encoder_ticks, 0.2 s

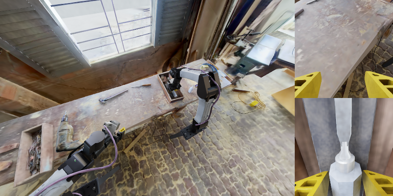R joints -7 119 88 -60 0 1, 379 -476 43, -3 1 -100, -14 -99 0, 40. L joints -59 84 52 -4 -5 -4, 233 76 169, 50 -64 -59, -79 -61 0, 53. Camera 62 -41 724, 45 -22 -87, -44 -90 0
1971,3399,3044,1365,2046,2059,40,1381,3005,2640,1999,1986,2005,53

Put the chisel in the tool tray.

1971,3393,3055,1355,2046,2059,42,1381,3005,2640,1999,1986,2005,55
